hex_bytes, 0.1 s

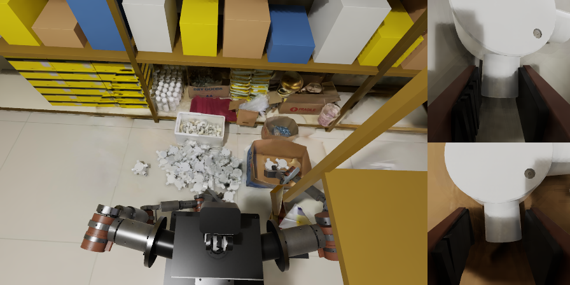R 457 1573 595, -6 87 49, 100 6 1, 35. L 86 1580 380, 55 83 13, 59 -27 -76, 23. Camera 1607, 2 88 47, 100 -2 0

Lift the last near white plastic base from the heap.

80080080080080080075B8047FD800800800800FFF
